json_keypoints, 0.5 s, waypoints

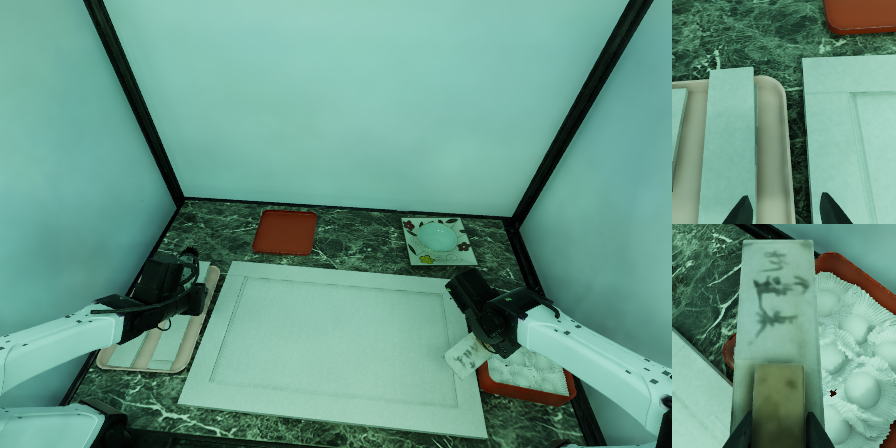R 270 -367 133, 43 -48 -77, -79 -61 -5, 29. L 324 339 95, 69 0 -72, -2 -100 -2, 42. Camera -111 -31 817, 69 5 -72, 8 -100 1
{"right": {"points": [219.1, -308.8, 225.4, 289.5, -351.5, 134.7, 251.0, -381.6, 132.2]}, "left": {"points": [241.1, 339.1, 181.8, 323.3, 307.5, 94.6, 324.7, 369.7, 95.6]}}

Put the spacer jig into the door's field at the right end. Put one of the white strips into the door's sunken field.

{"right": {"points": [219.1, -308.8, 225.4, 285.0, -355.0, 134.4, 255.5, -378.0, 132.5]}, "left": {"points": [256.3, 392.3, 146.7, 334.1, 348.4, 54.5, 331.9, 440.0, 54.6]}}
